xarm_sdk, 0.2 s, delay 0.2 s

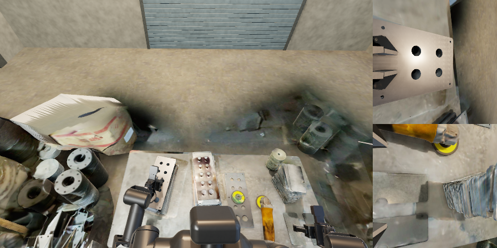R 183 -546 115, 42 0 -91, 0 -100 0, 106. L 451 270 80, 67 -14 -73, -20 -98 1, 25. Camera -83 76 1264, 65 2 -76, 2 -100 0
right.set_servo_cartesian([182.8, -545.9, 114.5, -179.9, -25.1, -0.3])
right.set_gripper_position(849)
left.set_servo_cartesian([450.9, 270.4, 79.9, 179.5, -43.2, -11.0])
left.set_gripper_position(199)

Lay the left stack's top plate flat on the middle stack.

right.set_servo_cartesian([182.8, -545.8, 114.5, -180.0, -25.1, -0.3])
right.set_gripper_position(850)
left.set_servo_cartesian([456.8, 271.0, 89.7, 179.7, -44.7, -11.1])
left.set_gripper_position(0)
